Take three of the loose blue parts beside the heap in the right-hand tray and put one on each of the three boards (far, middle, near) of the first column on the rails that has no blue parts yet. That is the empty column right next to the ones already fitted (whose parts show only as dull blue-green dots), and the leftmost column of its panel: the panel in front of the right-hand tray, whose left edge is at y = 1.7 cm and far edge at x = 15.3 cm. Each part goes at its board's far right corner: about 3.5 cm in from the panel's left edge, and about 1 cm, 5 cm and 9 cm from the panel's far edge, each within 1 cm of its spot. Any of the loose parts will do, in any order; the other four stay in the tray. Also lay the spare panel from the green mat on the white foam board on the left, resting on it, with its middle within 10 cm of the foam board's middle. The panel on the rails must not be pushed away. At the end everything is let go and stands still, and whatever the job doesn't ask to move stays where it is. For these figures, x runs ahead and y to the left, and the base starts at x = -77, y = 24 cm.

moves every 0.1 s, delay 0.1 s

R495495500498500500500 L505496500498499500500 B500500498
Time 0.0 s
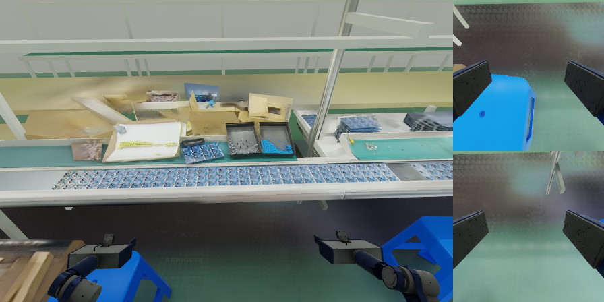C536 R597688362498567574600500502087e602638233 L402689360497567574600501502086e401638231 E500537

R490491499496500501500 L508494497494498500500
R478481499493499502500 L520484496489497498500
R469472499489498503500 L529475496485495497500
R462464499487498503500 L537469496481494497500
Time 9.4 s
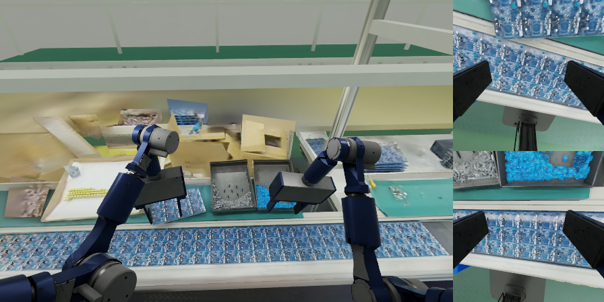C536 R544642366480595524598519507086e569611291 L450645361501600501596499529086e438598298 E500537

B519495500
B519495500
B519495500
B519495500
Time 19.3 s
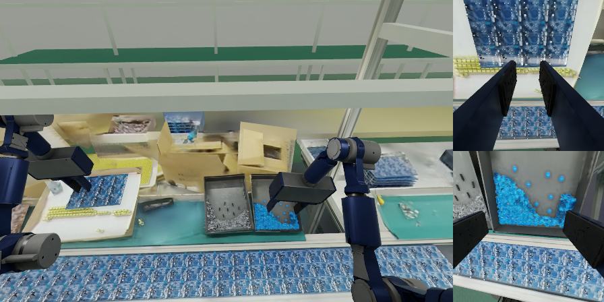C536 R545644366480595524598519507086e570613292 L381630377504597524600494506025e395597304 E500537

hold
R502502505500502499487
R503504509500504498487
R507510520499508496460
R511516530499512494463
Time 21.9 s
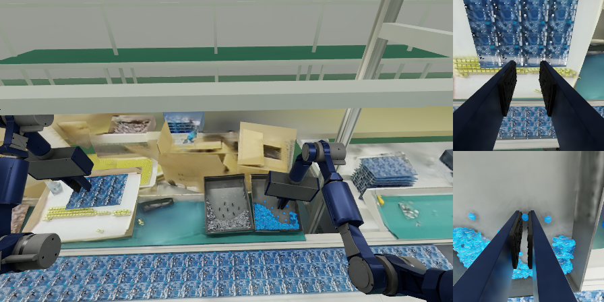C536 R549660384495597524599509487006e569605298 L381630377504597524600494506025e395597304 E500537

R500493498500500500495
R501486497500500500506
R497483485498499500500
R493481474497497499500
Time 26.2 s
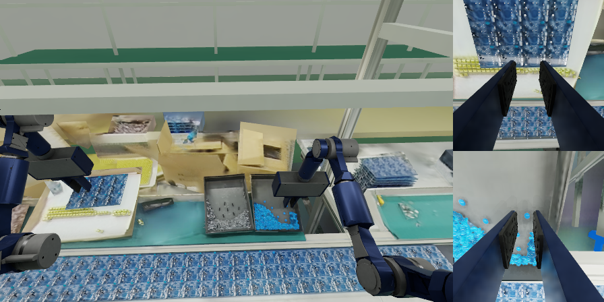C536 R555656382495597524600504504017e574607299 L381630377504597524600494506025e395597304 E500537

hold
hold
R500503501
R501506502
R501508502
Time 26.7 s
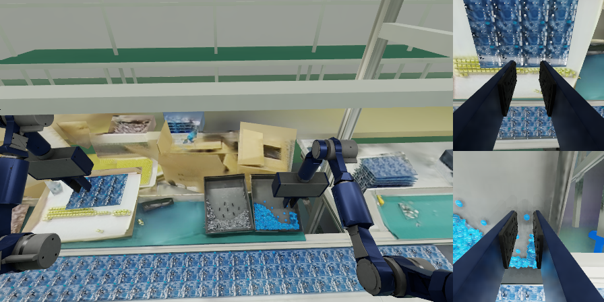C536 R555657383495597524600504504017e574607298 L381630377504597524600494506025e395597304 E500537

R500508502
R500506501
R500504500
R500501500501500499495
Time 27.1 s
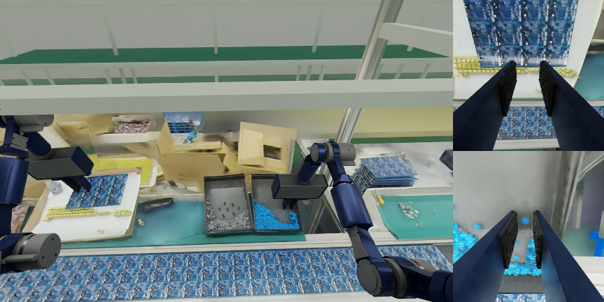C536 R556660383495597524600504504017e574607298 L381630377504597524600494506025e395597304 E500537

R500500500501500499495
R500500500500500500494
R500500500500501500494
R500500500500501500495
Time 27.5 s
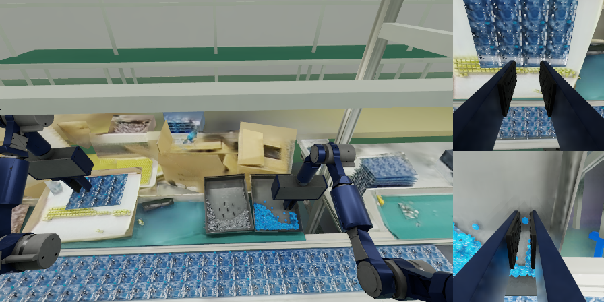C536 R556661383496597525600504504008e574608298 L381630377504597524600494506025e395597304 E500537

R500500500500500500495
R500500501500500500495
R500500500500500500495
R500492498500500500495
R500485496500500500506
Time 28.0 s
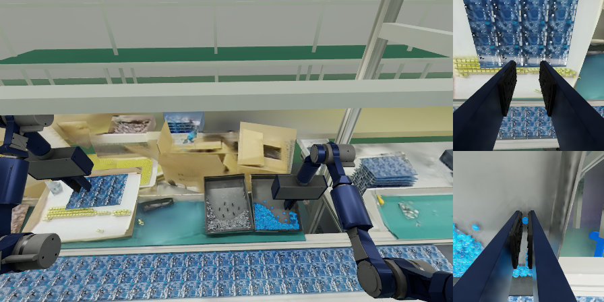C536 R556660383496597525600504503006e574607298 L381630377504597524600494506025e395597304 E500537

R495482483498500500500
R489482470495500500500
R481490456492500499500
R476498445490500498500
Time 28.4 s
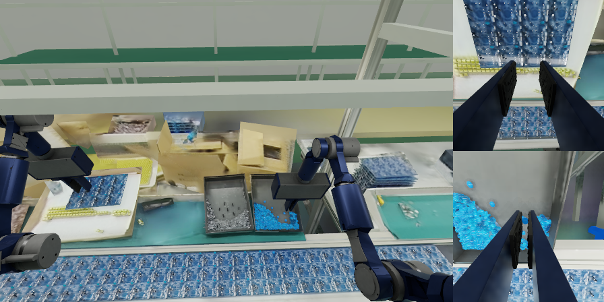C536 R553653374496598520600503503006e572609296 L381630377504597524600494506025e395597304 E500537

R475505440490499499500
R475508440491499499500
R478514442492499499500
R480519444493500499500
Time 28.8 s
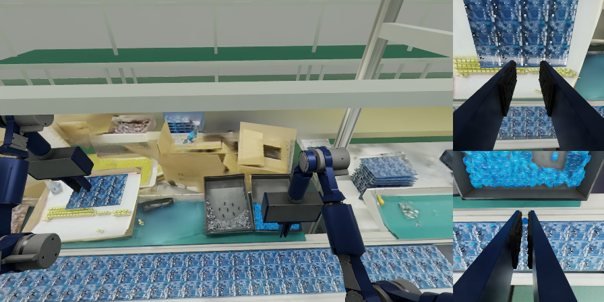C536 R543656348498600506600501504006e566614287 L381630377504597524600494506025e395597304 E500537

R488524463495500499500
R493526480
R498523492
R500521497
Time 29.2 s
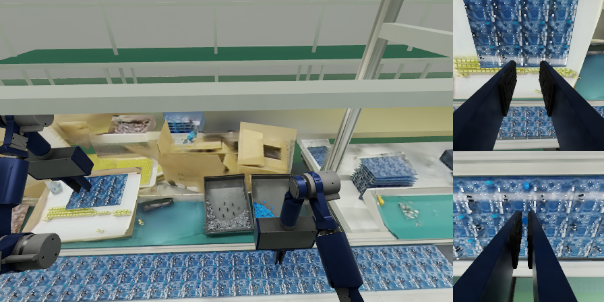C536 R538665334499600500600501504006e564620277 L381630377504597524600494506025e395597304 E500537

R500514500
R500508499
R500504500500500500514
R500502500499500500507
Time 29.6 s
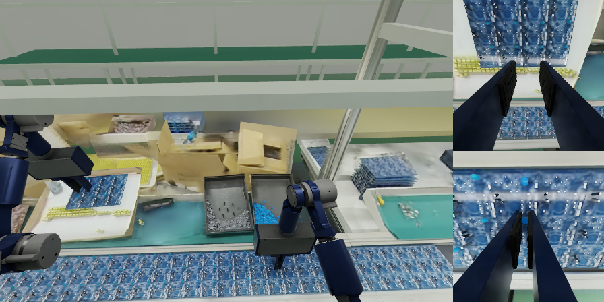C536 R538670334500600501600500504010e564622275 L381630377504597524600494506025e395597304 E500537

hold
hold
hold
hold
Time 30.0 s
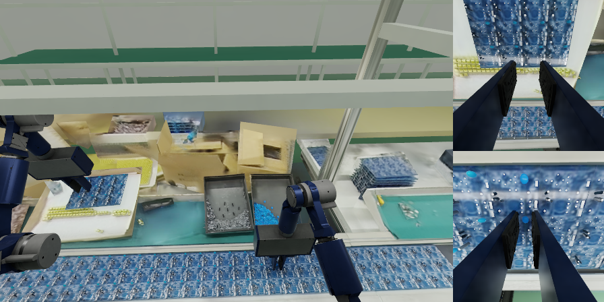C536 R538671334500600500600500504013e564622276 L381630377504597524600494506025e395597304 E500537

R500493500
R500486500
R500477510502501501504
R499469520504503501500
R499470536506505501500
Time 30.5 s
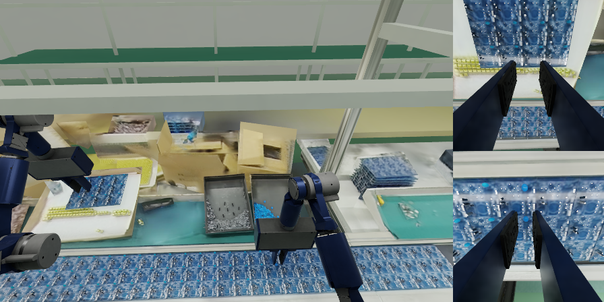C536 R538664337499600501600501503016e564619279 L381630377504597524600494506025e395597304 E500537

R498473550509506502500
R498479556509506502500
R498484558508506502500
R499488560507506502500
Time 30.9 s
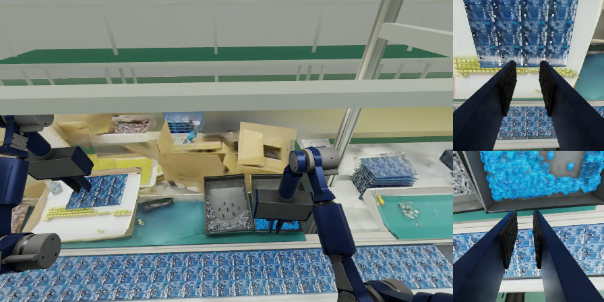C536 R537654358497599513600504494017e562610289 L381630377504597524600494506025e395597304 E500537

R499490560507505502500
R498496553507504502500
R498502545505504501500
R499507528503502500500
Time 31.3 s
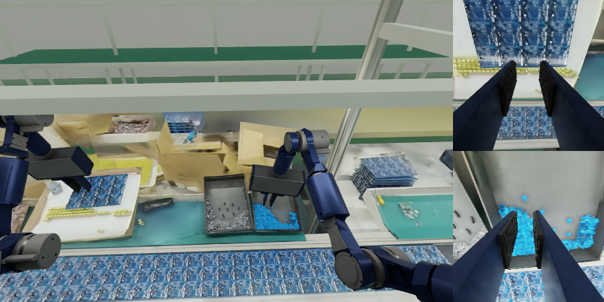C536 R535651381495597523599508488017e561599299 L381630377504597524600494506025e395597304 E500537

R500512511
R500507504
R500502500
hold
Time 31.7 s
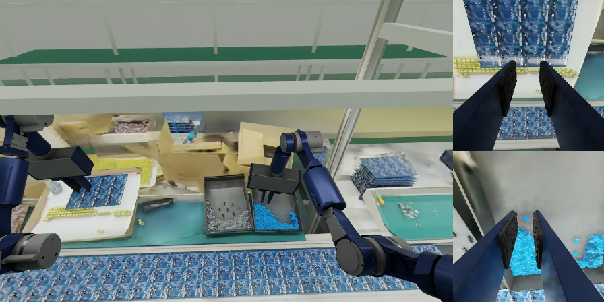C536 R535655386495597524599508487017e562595302 L381630377504597524600494506025e395597304 E500537

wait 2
R501504502
R501507503
R501509503
R501509503499501500500
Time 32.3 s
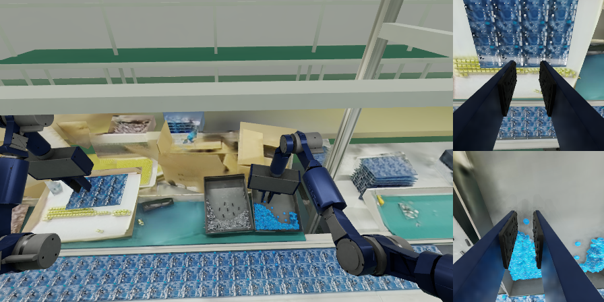C536 R535656387495597525599508487017e562595302 L381630377504597524600494506025e395597304 E500537

R501506501
R500503501
R500502501500500500495
R500501500500500500495
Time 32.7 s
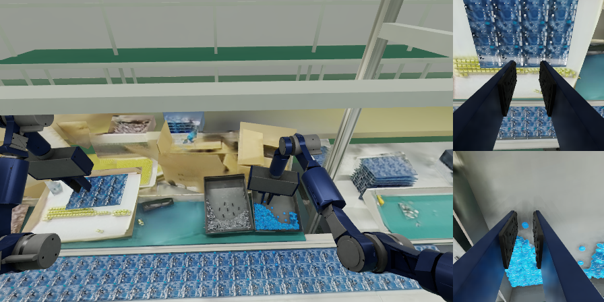C536 R535659388495597524599508486014e562594303 L381630377504597524600494506025e395597304 E500537

R500500500501500500494
R501500500500500500494
R500501500500500500495
R500500500500500500495
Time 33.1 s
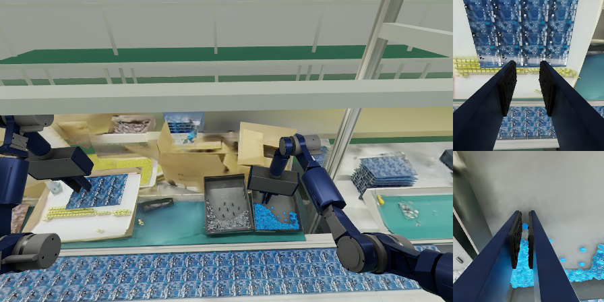C536 R535658388495597524599508486006e562594303 L381630377504597524600494506025e395597304 E500537

R500500499500500500495
R500499500500500500495
R500500500500500500495
R500500500500500500506
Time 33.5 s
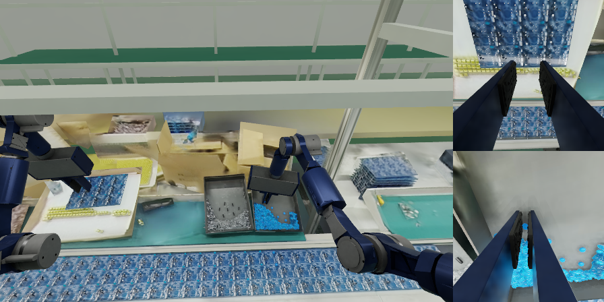C536 R535658388495597524599508486006e562594303 L381630377504597524600494506025e395597304 E500537

R500492498
R501485496
R501484483498499500500
R501484471496497499500
